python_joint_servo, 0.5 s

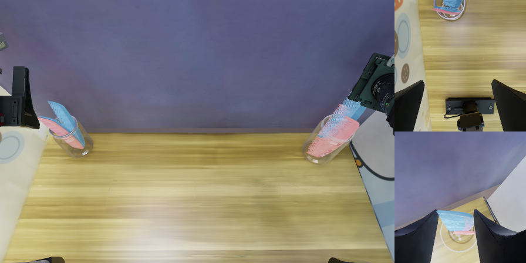R joints -6 74 70 -24 14 9, 384 -388 283, 83 -33 -46, -39 -92 -3, 45. L joints 12 84 110 -87 6 11, 270 356 321, 48 0 -88, 0 -100 0, 87. Camera 1 3 717, 53 0 -85, 0 -100 0
right.servo_j([-0.111, 1.284, 1.223, -0.426, 0.242, 0.162])
right.gripper.move(0.045)
left.servo_j([0.213, 1.472, 1.920, -1.525, 0.109, 0.186])
left.gripper.move(0.087)

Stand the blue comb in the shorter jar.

right.servo_j([-0.132, 1.353, 1.498, -0.639, 0.221, 0.135])
right.gripper.move(0.034)
left.servo_j([0.192, 1.441, 1.857, -1.486, 0.185, 0.021])
